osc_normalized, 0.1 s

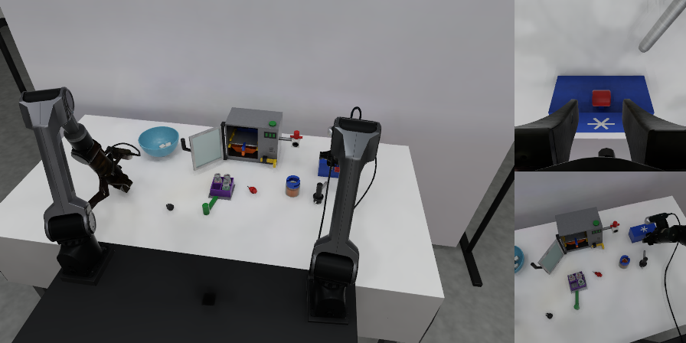R 497 -328 89, 47 2 -88, -3 100 0, 41. L 341 385 20, 32 -11 -94, 30 95 0, 21. Camera -498 -229 888, 75 13 -65, 18 -98 0

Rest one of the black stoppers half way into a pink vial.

[0.000, 0.000, 0.000, 0.000, 0.000, 0.000, 0.16, -0.004, -0.004, 0.015, -0.004, 0.001, 0.004, 0.68]
